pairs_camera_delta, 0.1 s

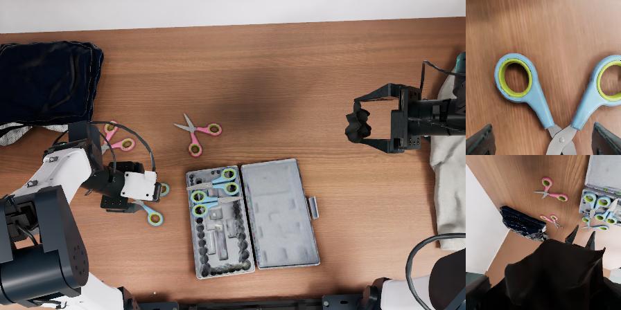R 234 -63 695, -73 -3 68, 0 100 5, 68. L -211 90 893, 40 31 86, -10 95 -30, 63. Camera 896, 0 -36 -93

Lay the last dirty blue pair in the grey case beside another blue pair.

R: position x=+0 y=+0 z=+0 grip=-40 | L: position x=+3 y=+14 z=+10 rotation rx=-3.5 ry=+0.9 rz=+1.4 grip=+1
